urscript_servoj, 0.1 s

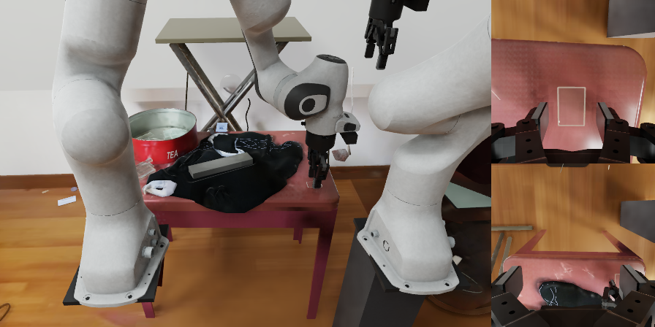R joints -1 -41 0 -153 0 114 45, 336 -314 309, 3 0 -100, -100 1 -3, 85. L joints -66 22 0 -134 1 156 -23, 208 -158 28, 0 1 -100, -100 -2 0, 43. Camera -551 63 584, 83 -3 -55, -4 -100 0
servoj([-0.0135, -0.7159, -0.0022, -2.6738, 0.0049, 1.9843, 0.7794]) # right
rq_move(0) # right
servoj([-1.1538, 0.3810, -0.0010, -2.3439, 0.0151, 2.7201, -0.3987]) # left
rq_move(126) # left

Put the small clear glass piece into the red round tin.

servoj([-1.1528, 0.3969, -0.0012, -2.3377, 0.0153, 2.7312, -0.3975]) # left
